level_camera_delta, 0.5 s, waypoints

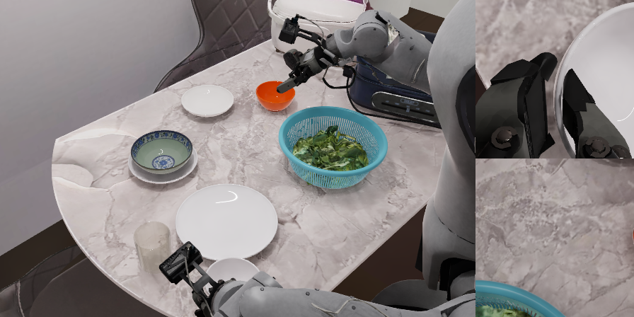R 109 681 1084, -79 59 18, 22 0 97, 121. L -49 818 544, -30 73 61, 72 -24 65, 3. Camera 875, 0 66 75, 100 0 0

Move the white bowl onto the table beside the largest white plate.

L501502498498499500521
